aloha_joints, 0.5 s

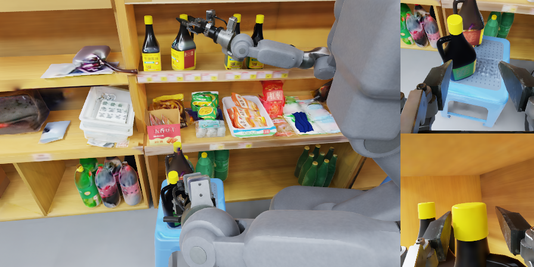R joints -64 59 41 102 27 4 19, 603 -493 571, 91 -32 28, -33 -94 0, 52. L joints 25 -24 24 -82 -41 -2 57, 474 249 306, 23 -77 -59, -96 -29 0, 51. Camera 397 704 870, 8 -79 -61, -99 -10 -1
[0.440, -0.416, 0.414, -1.426, -0.715, -0.037, 1.000, 0.58, -1.118, 1.031, 0.710, 1.782, 0.464, 0.072, 0.329, 0.59]

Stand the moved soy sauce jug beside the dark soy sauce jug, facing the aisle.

[0.440, -0.416, 0.414, -1.426, -0.715, -0.037, 1.000, 0.59, -0.917, 1.228, 0.542, 1.729, 0.145, -0.083, 0.778, 0.68]
